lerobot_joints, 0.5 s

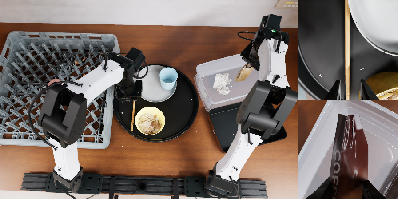R joints -17 121 108 -57 9 26, 463 -423 142, 28 -25 -93, -69 -72 -2, 30. L joints -28 114 85 -60 5 -28, 324 56 76, -3 -10 -99, -1 -100 10, 23. Camera -47 -32 912, 40 2 -92, 3 -100 -1
{"right_j1.pos": -17.1, "right_j2.pos": 121.1, "right_j3.pos": 108.1, "right_j4.pos": -56.6, "right_j5.pos": 8.7, "right_j6.pos": 26.0, "right_grip.pos": 32, "left_j1.pos": -27.8, "left_j2.pos": 113.9, "left_j3.pos": 85.0, "left_j4.pos": -59.6, "left_j5.pos": 4.7, "left_j6.pos": -27.7, "left_grip.pos": 24}

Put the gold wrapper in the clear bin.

{"right_j1.pos": -17.0, "right_j2.pos": 122.7, "right_j3.pos": 96.5, "right_j4.pos": -44.4, "right_j5.pos": 9.0, "right_j6.pos": 26.0, "right_grip.pos": 21, "left_j1.pos": -28.1, "left_j2.pos": 115.4, "left_j3.pos": 82.2, "left_j4.pos": -55.3, "left_j5.pos": 4.3, "left_j6.pos": -28.0, "left_grip.pos": 24}
